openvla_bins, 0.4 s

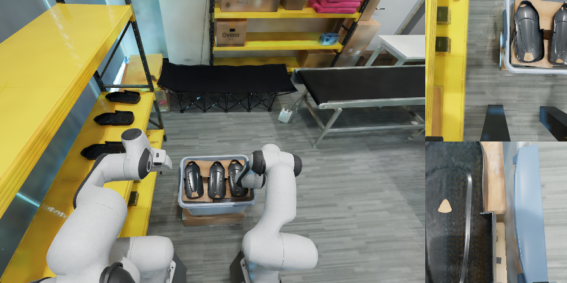R 272 277 1422, -2 52 85, 100 -3 5, 41. L -282 145 897, 0 61 79, 100 -6 4, 78. Camera 1157, 2 -63 -78

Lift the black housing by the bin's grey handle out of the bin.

129 135 138 130 127 127 139 128 128 128 128 128 128 255
